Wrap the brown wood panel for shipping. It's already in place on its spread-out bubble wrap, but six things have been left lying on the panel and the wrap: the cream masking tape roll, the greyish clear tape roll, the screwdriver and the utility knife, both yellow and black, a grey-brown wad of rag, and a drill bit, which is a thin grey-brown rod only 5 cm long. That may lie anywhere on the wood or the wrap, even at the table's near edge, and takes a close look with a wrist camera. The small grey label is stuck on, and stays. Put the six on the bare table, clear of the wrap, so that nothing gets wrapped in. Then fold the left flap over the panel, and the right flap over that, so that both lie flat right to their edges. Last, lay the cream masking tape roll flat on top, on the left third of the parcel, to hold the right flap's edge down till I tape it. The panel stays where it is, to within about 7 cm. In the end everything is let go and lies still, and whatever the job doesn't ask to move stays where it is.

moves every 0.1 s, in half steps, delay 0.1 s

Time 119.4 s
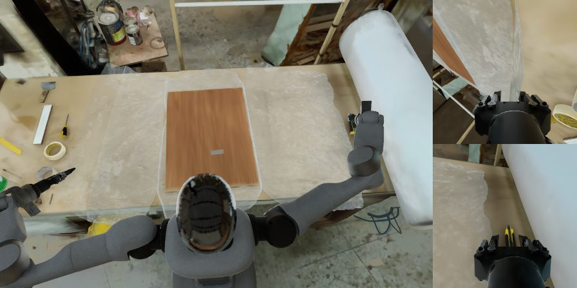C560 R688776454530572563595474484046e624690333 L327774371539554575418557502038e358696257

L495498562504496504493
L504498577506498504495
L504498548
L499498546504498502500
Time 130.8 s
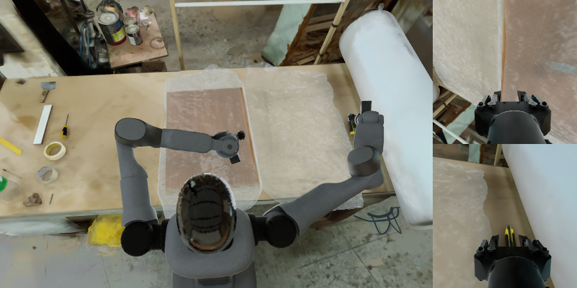C560 R688776454530572563595474484046e624690333 L525764415525575561411543484039e421684365

L345532584486456505500e454478478
L321534587484450505500e448476474
L297528585482444501500e440476469
L276522575482438497500e433474463
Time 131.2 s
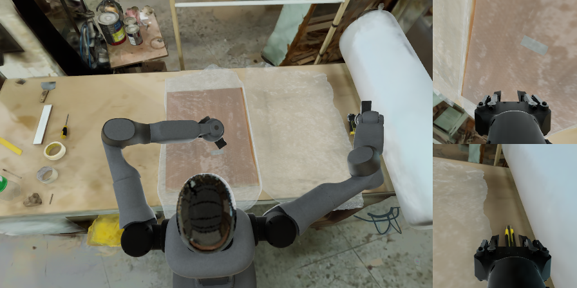C560 R688776454530572563595474484046e624690333 L493773430503583555420535451039e411680361

L258516564485432493500e431474457
L252512549485428489500e430476451
L243506533487424483500e428480446
L244498517490422477500e426484438
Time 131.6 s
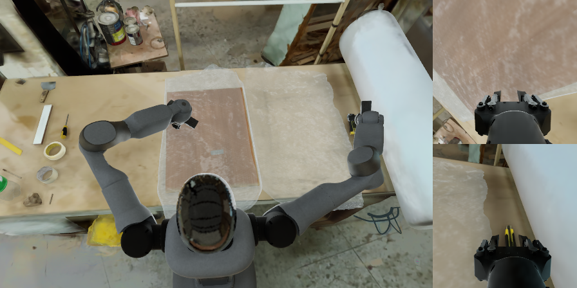C560 R688776454530572563595474484046e624690333 L444777440486591539457530415039e397675352

L245496501494420475500e427488434
L252492487498420472500e431492433
L257492472502420470500e433498429
L264490462506420468500e435504427
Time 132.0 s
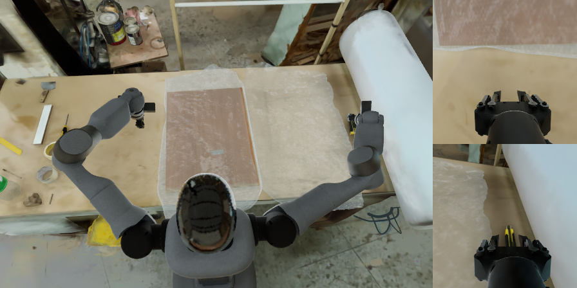C560 R688776454530572563595474484046e624690333 L394778437488596525518527405039e382673338

L279494453510422469500e441510427
L288494446514426471500e445514428
L298496437514430471500e449518428
L309500431516432471500e455524432
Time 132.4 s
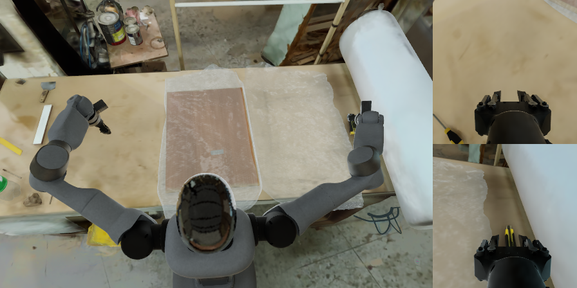C560 R688776454530572563595474484046e624690333 L351778426498596527570521432039e370675323

L323502428518436475500e461526435
L337504425518442479500e465526439
L355506427517448481500e470528446
L369510430517454485500e476528450
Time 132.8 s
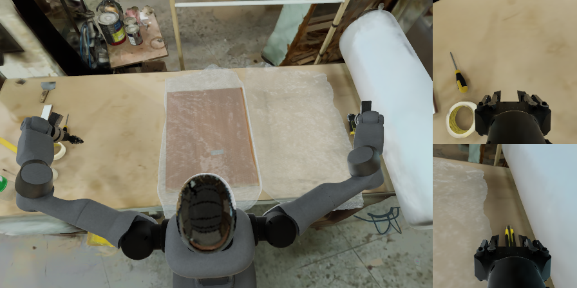C560 R688776454530572563595474484046e624690333 L318779411502592539595510472039e362681310

L387510433515460487500e479526458
L406510441513466491500e485524465
L425508452511474493500e488520473
L449506464506482494500e491516481
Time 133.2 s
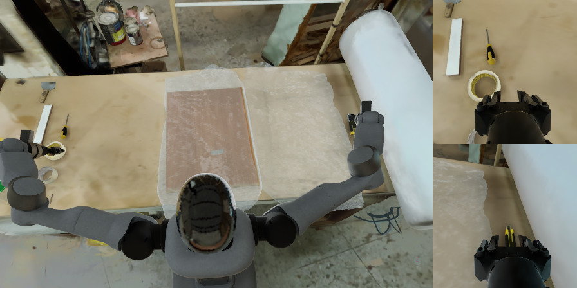C560 R688776454530572563595474484046e624690333 L296782398498587549600501502039e358686302

L466502477504488498500e495508490
L485498493e498502496
L494498498
hold
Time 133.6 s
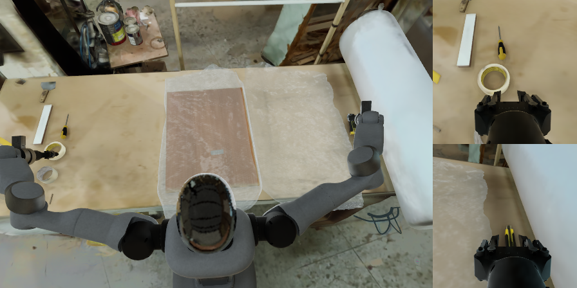C560 R688776454530572563595474484046e624690333 L292782395496586550600500507039e357687300

hold
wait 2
R500496500500500498500e500498500
R500490502499496492500e498492500
R500480504497490484500e494484502
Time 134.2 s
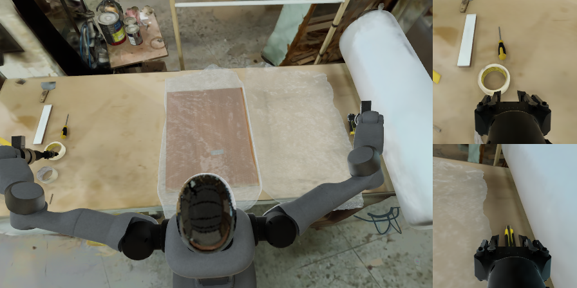C560 R688776454531571563595473484046e624690333 L292782395496586551600500507039e357687300

R499468508496484478500e492474501
R499458508492480471500e490466499
R502448506493476463500e488458495
R502436504493472459500e487448491
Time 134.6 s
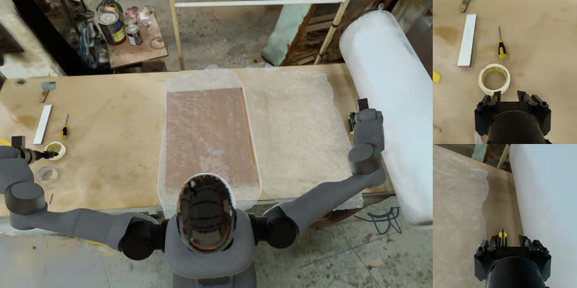C560 R689769455537567564589454497046e623684333 L292782395496586551600500507039e357688300

R500430496489470457500e485442485
R503422488490468453500e484436479
R502418478490466451500e480432470
R503424462486466451500e481430462
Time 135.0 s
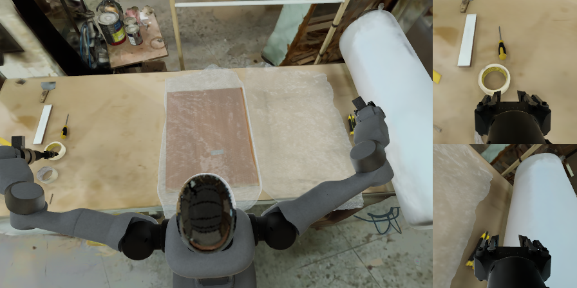C560 R689754454543558569566428520046e619672329 L292782395496586551600500507039e357688300

R502428446483464455500e479428454
R503434428481464456500e476428444
R507446406479468460500e477430434
R505464386478468466500e476434426
